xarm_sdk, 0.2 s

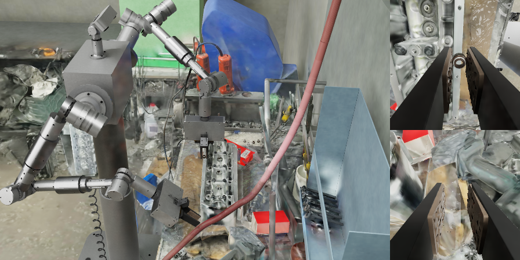R 372 -437 157, 78 2 -62, 0 -100 -2, 19. L 377 -157 226, 0 -1 -100, -100 -5 0, 12. Camera 487 -1560 1301, -9 82 -56, 99 10 0
right.set_servo_cartesian([371.5, -437.4, 156.6, -177.9, -51.6, -1.5])
right.set_gripper_position(208)
left.set_servo_cartesian([376.9, -156.8, 226.2, -179.9, -0.7, -86.9])
left.set_gripper_position(126)

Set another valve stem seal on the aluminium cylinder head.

right.set_servo_cartesian([371.4, -437.5, 156.4, -177.9, -51.6, -1.5])
right.set_gripper_position(212)
left.set_servo_cartesian([372.9, -158.7, 226.3, -179.7, -0.7, -87.4])
left.set_gripper_position(62)
